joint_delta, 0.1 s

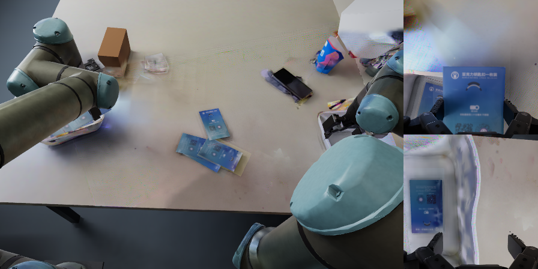R joints 54 -89 117 -118 -91 -39, 444 -467 148, 0 0 -100, -7 100 0, 87. L joints 77 -81 113 -122 -90 -144, 516 328 112, 0 0 -100, -74 -67 0, 79. Camera 5 -3 858, 51 -4 -86, 2 -100 6

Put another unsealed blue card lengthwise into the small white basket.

R500500500500500500501 L577541474484499692488
